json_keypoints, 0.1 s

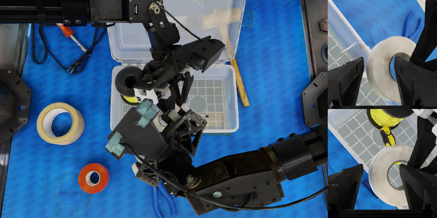R -72 22 175, 52 28 -81, 74 -62 26, 40. L -28 -16 161, -69 -25 -68, -66 58 47, 29. Camera -138 10 678, 20 0 -98, 1 -100 0
{"right": {"points": [-134.5, -12.1, 272.1, -94.5, 40.2, 167.4, -50.1, 3.0, 182.9]}, "left": {"points": [55.5, 13.9, 242.2, -44.1, -1.7, 172.7, -11.8, -29.9, 149.7]}}

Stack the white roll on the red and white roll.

{"right": {"points": [-135.3, -11.3, 271.6, -95.6, 40.2, 166.4, -51.2, 3.0, 182.1]}, "left": {"points": [55.6, 14.6, 244.9, -34.6, -9.9, 168.8, -21.3, -21.5, 159.4]}}
